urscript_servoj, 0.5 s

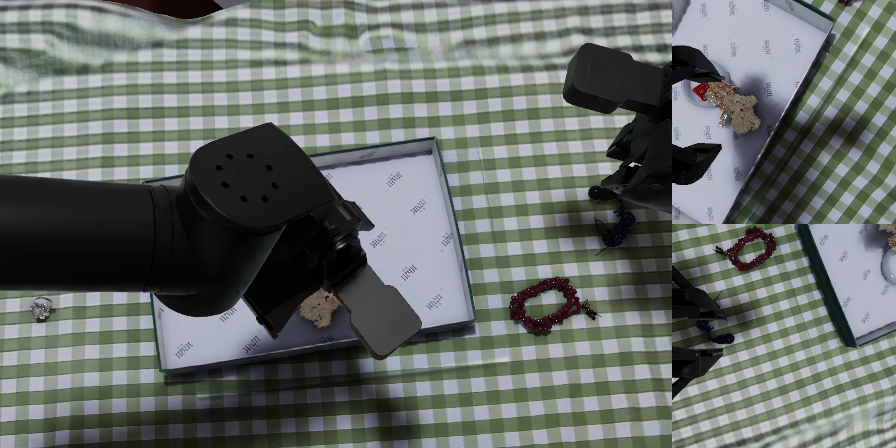R joints -69 -58 95 -98 -31 48 43, 452 -291 101, 6 17 -98, 95 -30 0, 28. L joints -80 25 -118 -107 0 28 -58, 362 37 76, -3 -3 -100, -57 82 -1, 63. Camera 158 27 904, 30 -2 -95, -6 -100 0
servoj([-1.2060, -1.0093, 1.6539, -1.7137, -0.5451, 0.8311, 0.7495]) # right
rq_move(187) # right
servoj([-1.3988, 0.4431, -2.0653, -1.8619, -0.0055, 0.4857, -1.0057]) # left
rq_move(101) # left

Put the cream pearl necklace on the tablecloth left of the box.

rq_move(184) # right
servoj([-1.3193, 0.3697, -2.1118, -1.8255, -0.0508, 0.5668, -0.9545]) # left
rq_move(100) # left
